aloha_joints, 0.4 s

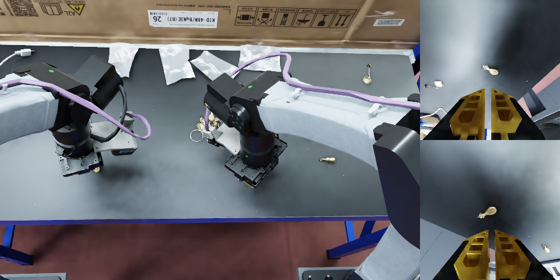R joints 40 108 65 -59 1 -8, 213 -136 27, -14 -13 -98, 73 -68 -1, 5. L joints -30 97 58 -54 -6 42, 238 191 43, -1 12 -99, -95 -31 -3, 5. Camera 0 3 704, 39 -7 -92, -2 -100 7
[-0.528, 1.702, 1.005, -0.936, -0.100, 0.726, 0.06, 0.694, 1.887, 1.143, -1.026, 0.012, -0.132, 0.05]

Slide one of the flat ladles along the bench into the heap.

[-0.536, 1.743, 0.965, -0.912, -0.101, 0.719, 0.05, 0.703, 1.879, 1.116, -0.981, 0.028, -0.170, 0.05]
